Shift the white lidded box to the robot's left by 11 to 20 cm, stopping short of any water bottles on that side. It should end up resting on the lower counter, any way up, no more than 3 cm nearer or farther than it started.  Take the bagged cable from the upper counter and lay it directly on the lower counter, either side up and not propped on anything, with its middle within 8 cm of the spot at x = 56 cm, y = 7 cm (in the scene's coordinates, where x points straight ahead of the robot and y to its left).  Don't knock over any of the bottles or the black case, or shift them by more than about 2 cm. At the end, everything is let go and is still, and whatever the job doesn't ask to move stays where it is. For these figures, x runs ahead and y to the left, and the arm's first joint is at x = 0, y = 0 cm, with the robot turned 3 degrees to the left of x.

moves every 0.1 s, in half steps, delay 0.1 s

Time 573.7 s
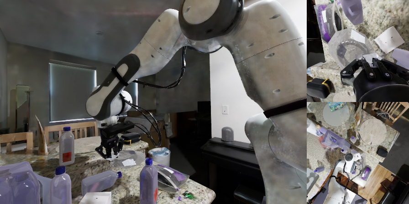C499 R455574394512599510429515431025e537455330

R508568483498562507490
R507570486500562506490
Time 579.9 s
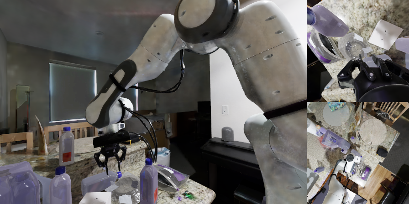C499 R455580389511599504409512461046e534456329

R495498505
hold
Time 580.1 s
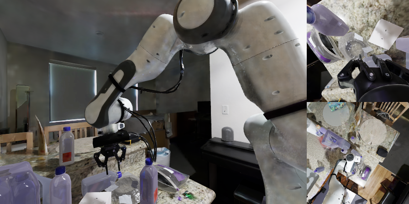C499 R455580390511599505409512461046e534456329

hold
hold
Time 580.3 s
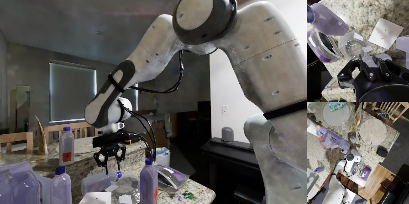C499 R455580390511599505409512461046e534456329

hold
hold
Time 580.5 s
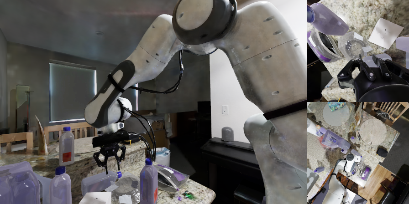C499 R455580390511599505409512461046e534456329

hold
hold
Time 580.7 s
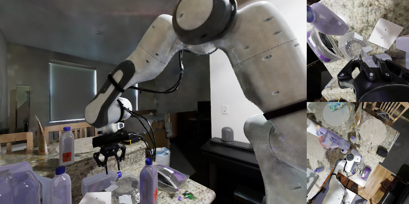C499 R455580390511599505409512461046e534456329

hold
hold
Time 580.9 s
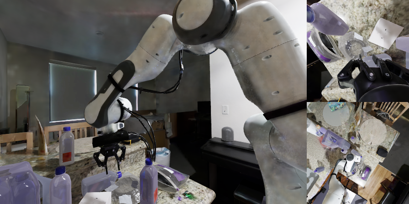C499 R455580390511599505409512461046e534456329

hold
hold
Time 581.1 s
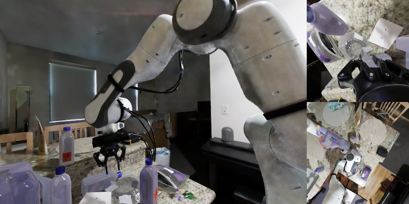C499 R455580390511599505409512461046e534456329

hold
hold
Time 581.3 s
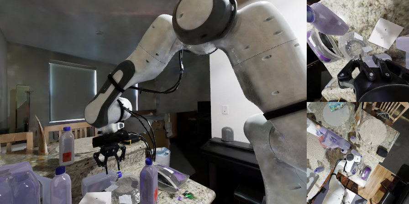C499 R455580390511599505409512461046e534456329

hold
hold
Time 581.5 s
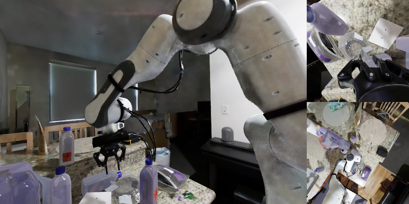C499 R455580390511599505409512461046e534456329

done
